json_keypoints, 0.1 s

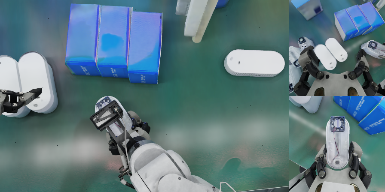R 298 108 86, 42 49 -77, 74 -67 -2, 70. L 352 357 197, 78 -19 -60, -24 -97 0, 120. Camera 220 30 913, 20 4 -98, 20 -98 0
{"right": {"points": [247.8, 49.5, 178.1, 264.7, 137.9, 86.9, 331.5, 77.7, 85.3]}, "left": {"points": [258.9, 380.0, 269.3, 335.2, 288.8, 197.3, 369.2, 424.8, 197.6]}}

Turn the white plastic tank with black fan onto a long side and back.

{"right": {"points": [244.7, 53.0, 168.0, 278.0, 126.6, 76.1, 314.2, 94.0, 76.0]}}
